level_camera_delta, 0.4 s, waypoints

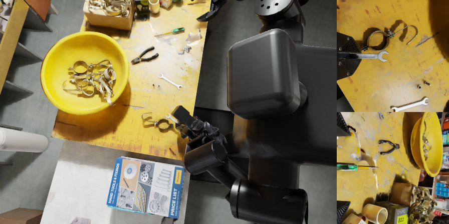R 105 918 664, -80 57 -21, -26 0 97, 103. L 49 979 153, -35 89 28, 61 -1 79, 9. Camera 1047, 0 98 21, 100 0 0

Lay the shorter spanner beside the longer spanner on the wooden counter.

R500500500500500500499 L456500555499506502491
